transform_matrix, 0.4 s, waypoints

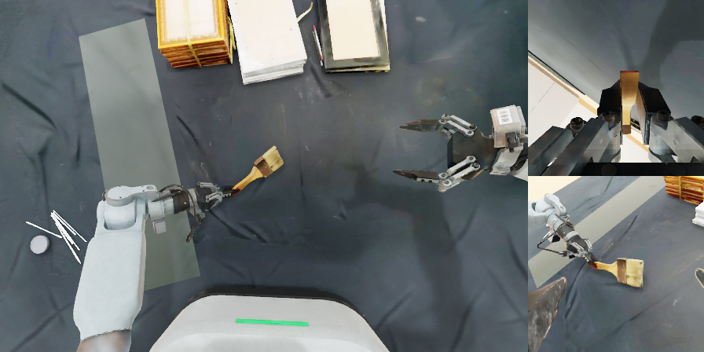R 400 -233 309, 18 90 -41, 90 -32 -31, 101. L 333 110 49, 20 -83 -52, 63 52 -58, 11. Camera 302 -1 701, 11 4 -99, 1 -100 -4
right matrix: 0.405 0.897 0.178 0.400 0.311 -0.319 0.895 -0.233 0.860 -0.307 -0.408 0.309; gripper: 0.101
left matrix: -0.752 0.627 0.205 0.333 0.208 0.520 -0.829 0.110 -0.626 -0.580 -0.521 0.049; gripper: 0.011

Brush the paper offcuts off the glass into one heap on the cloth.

right matrix: 0.407 0.896 0.178 0.400 0.312 -0.320 0.895 -0.233 0.859 -0.308 -0.409 0.309
left matrix: -0.752 0.627 0.204 0.335 0.208 0.520 -0.828 0.108 -0.626 -0.580 -0.521 0.044; gripper: 0.000
